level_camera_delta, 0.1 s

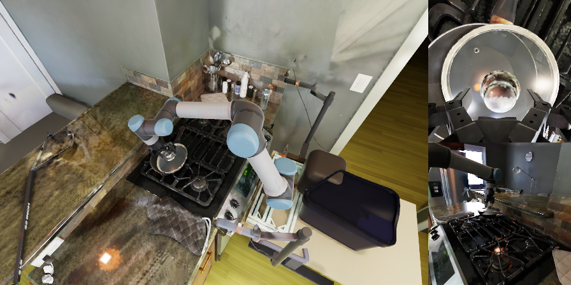R -254 934 704, 34 94 7, 94 -34 -1, 75. Camera 1072, 0 76 65, 100 0 0

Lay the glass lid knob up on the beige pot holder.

R502498501500500500460
